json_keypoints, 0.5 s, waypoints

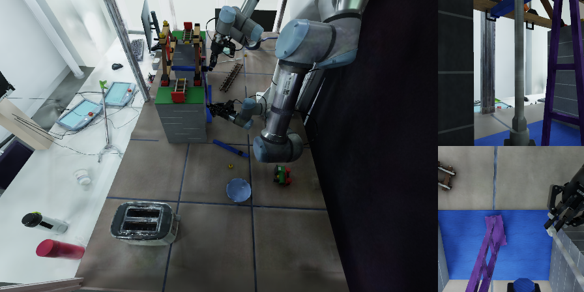R 476 73 344, 31 2 -95, -6 100 0, 21. L 485 161 117, 86 -51 0, -51 -86 0, 20. Camera 384 1118 1019, 2 -57 -82, -100 -5 1
{"right": {"points": [439.3, 70.3, 458.7, 477.4, 52.9, 344.4, 474.8, 93.3, 344.6]}, "left": {"points": [381.9, 221.6, 116.6, 475.1, 143.4, 116.7, 495.4, 177.8, 116.7]}}

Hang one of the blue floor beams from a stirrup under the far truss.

{"right": {"points": [447.7, 71.7, 461.5, 485.2, 64.5, 347.3, 483.9, 84.4, 347.3]}, "left": {"points": [381.9, 221.6, 116.6, 480.1, 151.8, 116.7, 490.5, 169.4, 116.7]}}
